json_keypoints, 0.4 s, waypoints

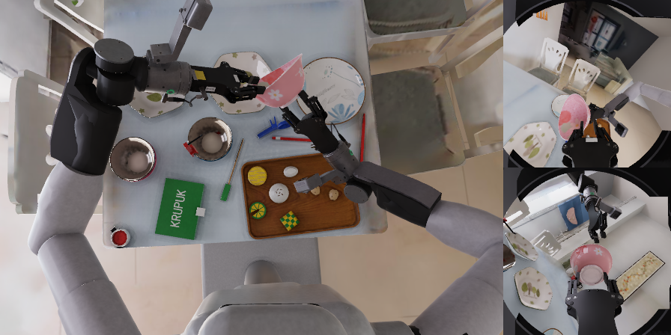R 461 -84 241, 72 60 35, 9 -57 81, 59. L 470 3 335, 4 -88 -47, -88 -26 41, 25. Camera 201 25 1012, 15 -1 -99, -6 -100 0
{"right": {"points": [374.0, -155.8, 199.1, 457.1, -61.1, 208.4, 463.9, -106.4, 272.8]}, "left": {"points": [464.6, 108.6, 391.7, 450.2, -3.1, 344.6, 489.2, 8.4, 326.4]}}

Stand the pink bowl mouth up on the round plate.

{"right": {"points": [374.0, -155.9, 199.1, 458.8, -72.8, 224.9, 462.2, -94.8, 256.1]}, "left": {"points": [465.6, 81.6, 374.4, 451.3, -30.4, 328.3, 489.8, -19.4, 310.3]}}
